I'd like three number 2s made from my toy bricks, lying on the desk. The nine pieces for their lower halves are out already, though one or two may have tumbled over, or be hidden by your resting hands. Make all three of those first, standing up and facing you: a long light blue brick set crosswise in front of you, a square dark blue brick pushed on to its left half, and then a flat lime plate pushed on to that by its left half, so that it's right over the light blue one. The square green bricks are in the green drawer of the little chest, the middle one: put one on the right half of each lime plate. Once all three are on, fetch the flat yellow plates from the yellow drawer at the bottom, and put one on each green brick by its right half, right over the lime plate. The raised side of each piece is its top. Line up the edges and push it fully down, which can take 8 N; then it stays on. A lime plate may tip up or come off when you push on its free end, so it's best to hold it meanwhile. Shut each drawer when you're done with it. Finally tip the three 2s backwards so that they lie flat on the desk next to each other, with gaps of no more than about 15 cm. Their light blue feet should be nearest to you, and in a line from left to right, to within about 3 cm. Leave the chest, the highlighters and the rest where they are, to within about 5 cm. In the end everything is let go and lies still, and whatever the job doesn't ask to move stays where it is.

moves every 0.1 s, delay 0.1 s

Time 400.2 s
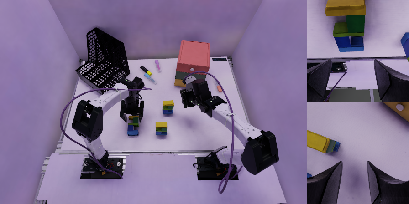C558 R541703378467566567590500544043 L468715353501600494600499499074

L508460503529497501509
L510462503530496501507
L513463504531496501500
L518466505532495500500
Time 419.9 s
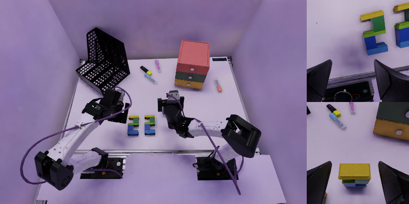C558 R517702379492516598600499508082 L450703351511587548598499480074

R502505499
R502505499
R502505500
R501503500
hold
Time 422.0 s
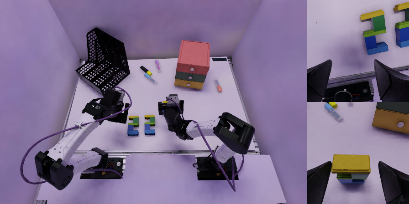C558 R518712379493519598600495508082 L450703351511587548598499480074

R497510502503500504500
R497506502503500504500
R497503502503500504500
R498504501503500504500
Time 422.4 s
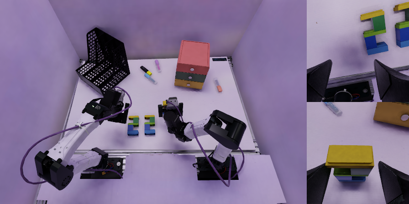C558 R518718379493518598600496508082 L450703351511587548598499480074

R499507500
R499503500
R498501501
R498502501
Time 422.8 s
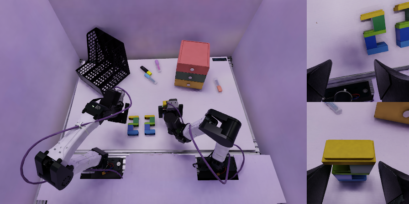C558 R518721379493517598600497507082 L450703351511587548598499480074

R498505501
R499506500
R499502500
R499499500
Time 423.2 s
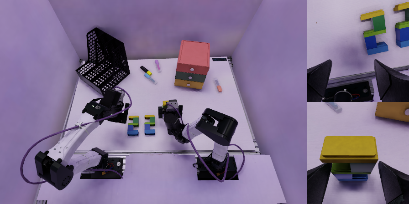C558 R518723379493517598600498507082 L450703351511587548598499480074

R499497500
R499498500
hold
hold
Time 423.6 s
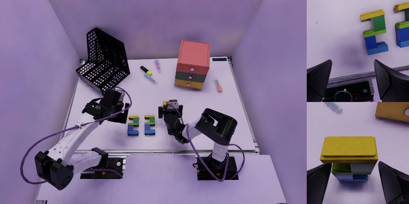C558 R518723379493516598600499507082 L450703351511587548598499480074

R499499500500500500472
R499500500500500499472
R499500500500500499479
R499500500500500499493
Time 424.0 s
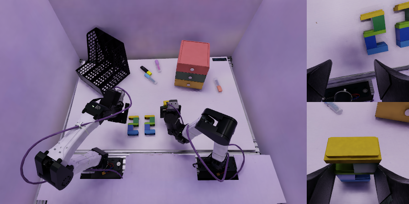C558 R518723379493516599600499507062 L450703351511587548598499480074

R499500500500500499493
R499500500500500500493
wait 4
R500493500
R500486500
R500478500496500500490
R500471500493500500490
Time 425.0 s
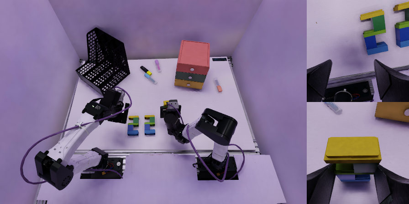C558 R518722379493517598600498507062 L450703351511587548598499480074

R498470499487501501490
R497475498481501503490
R498489494474500501490
R501501488470499499490
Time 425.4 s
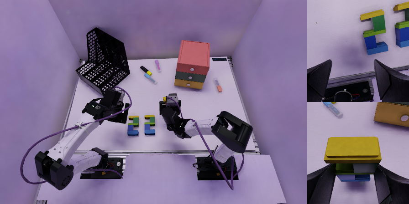C558 R517713379495525597600500506062 L450703351511587548598499480074

R503510482467499498490
R504512477467499499490
R503510474467500500490
R503509473468501501490
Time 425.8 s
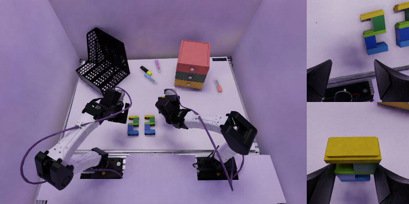C558 R516713377496550586600498506062 L450703351511587548598499480074

R501510472468501501490
R501513471467501500490
R502516470467501499490
R502514469467502500490
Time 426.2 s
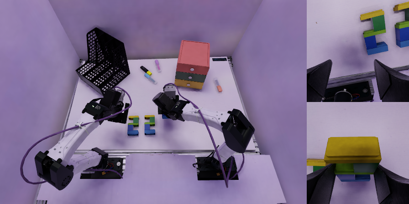C558 R515715371496571570600499506062 L450703351511587548598499480074

R501512469467502500490
R501510469467502501504
R500510470468502501490
R501510469468502501493
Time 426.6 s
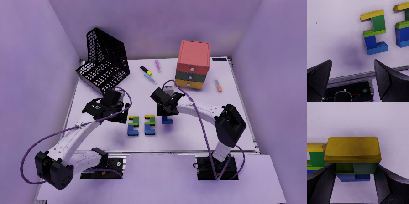C558 R515719365499588547600499505062 L450703351511587548598499480074

R500510470468502501493
R499509471468502501493
R500511474468502501490
R500512476468502501490
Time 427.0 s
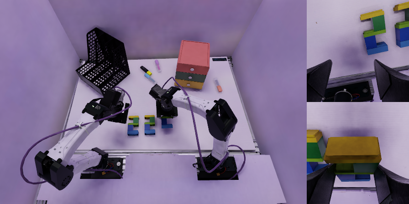C558 R514724360500597522600499504062 L450703351511587548598499480074

R501508479475502501490
R502506481477501501490
R501503483480500502490
R500501486481500502490
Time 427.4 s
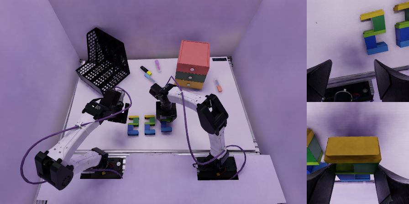C558 R514730357501600501600499501062 L450703351511587548598499480074

R501501488482500502490
R502501488486500501490
R502499489490500502490
R502499490493499502490
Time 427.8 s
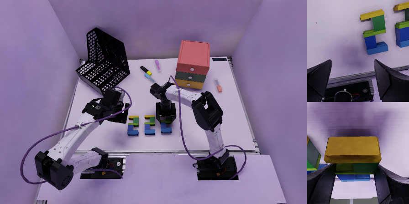C558 R514733357501600490600499501062 L450703351511587548598499480074

R502499491494500502490
R502498492494500501490
R503498491494500501490
R503498491494500501490
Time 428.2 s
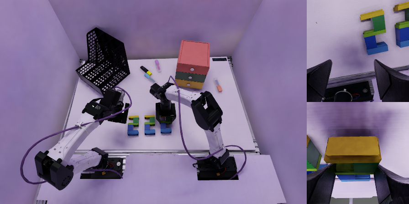C558 R513733356501599490600499501062 L450703351511587548598499480074

R503497491494500501490
R503497491494500501490
R504497492495500500490
R504497493496500500490
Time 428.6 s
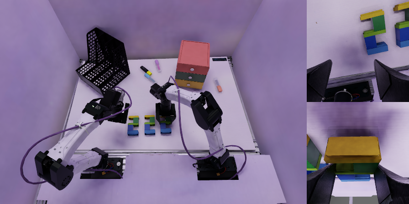C558 R513733356499599488600501501062 L450703351511587548598499480074

R504498494497500499490
R503499496
R502499497
hold
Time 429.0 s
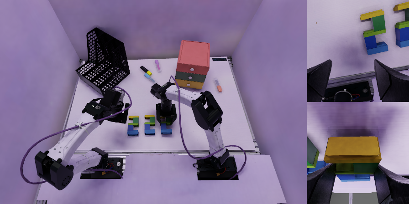C558 R514733354500599485600501501062 L450703351511587548598499480074

hold
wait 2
R500503501 L488500503500497500500
R500505501 L476500507500494500500
R499507501 L465500510500491501500
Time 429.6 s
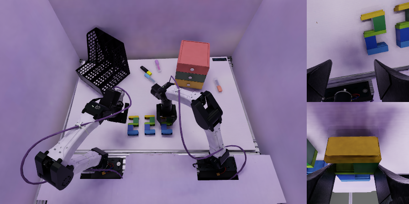C558 R514733354500599484600500501062 L449703352510587548598499482074

R499508502 L462500510500492501500
R497507504 L468500507500495501500
R497505504 L473500506500497500500
R496504505502500501514 L485500503
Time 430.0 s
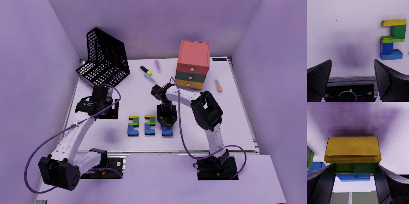C558 R515734353501599483600499501062 L436703355502587548600500496074

R497504504502500501513 L494500502
R497504504501500501511 L501500501501504500500
R497504504 L503500501501504500500
R497503503 L503500501501503500500
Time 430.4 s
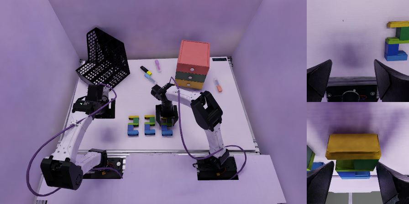C558 R515734353501599484600500501074 L433703356502588548600499498074

R498503503 L502500501501503500500
R499502502 L502500501
R499501501
R500494501
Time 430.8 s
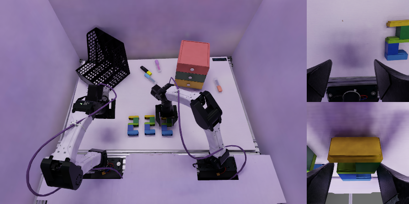C558 R514735354500599484600500501074 L433703356502588548600500496074

R500488501
R500481500
R500475501
R499469502
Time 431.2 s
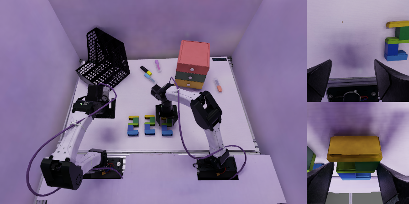C558 R514734354501599484600500501074 L433703356503587549600499495074

R499465501
R497458499505500501500
R494452496508500501500
R483449492515500501500
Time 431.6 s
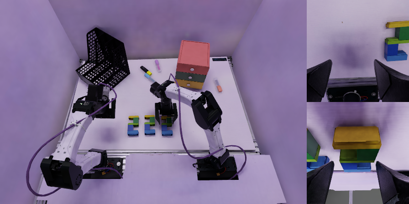C558 R514729354501599483600499501074 L433703356503587549600499495074

R472447490522500502500 L500502499
R472455491521501502500 L500502499
R470459492523502502500 L500502499
R470462497525505501500 L499502499
